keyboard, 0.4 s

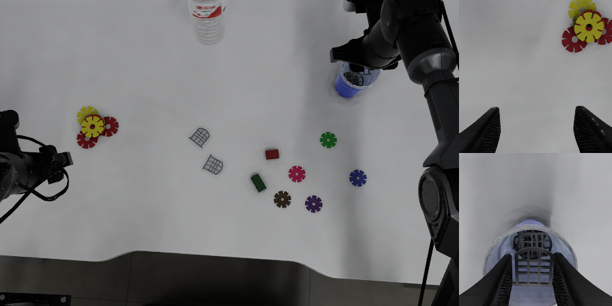R 237 774 360, -1 99 15, 100 0 9, 29. L -307 731 156, -9 97 24, 95 1 30, 57. Camera 874, 0 97 24, 100 0 0

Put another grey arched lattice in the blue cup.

R> f6 s1 k1 z15
